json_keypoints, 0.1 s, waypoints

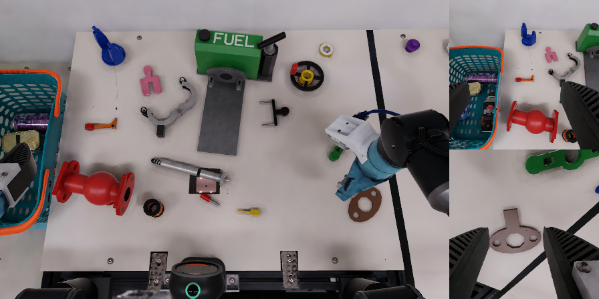R 234 -283 88, -1 -11 -99, 66 -75 7, 53. L 210 295 334, 77 1 -64, 1 -100 0, 94. Camera 106 -15 709, 28 1 -96, 0 -100 -1
{"right": {"points": [234.7, -269.7, 207.5, 209.3, -255.2, 85.4, 257.8, -310.1, 90.9]}, "left": {"points": [117.5, 293.6, 410.1, 210.5, 238.0, 333.3, 209.2, 352.0, 333.7]}}

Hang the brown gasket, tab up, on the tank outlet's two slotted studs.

{"right": {"points": [235.4, -267.5, 190.9, 201.5, -258.8, 70.5, 253.0, -310.1, 74.3]}}
